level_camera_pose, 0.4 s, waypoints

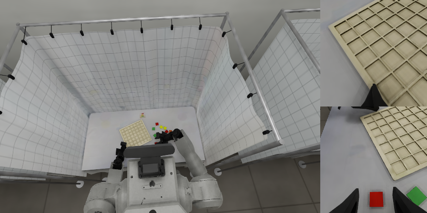R -32 1284 324, -79 61 -12, -8 9 99, 43. L -291 1336 299, 7 62 78, 98 11 -18, 0. Camera 1355, 0 90 45, 100 0 0
R492821331421561488492509599043 L427834325507562578598511482000

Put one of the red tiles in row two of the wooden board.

R492837330422561486490510599038
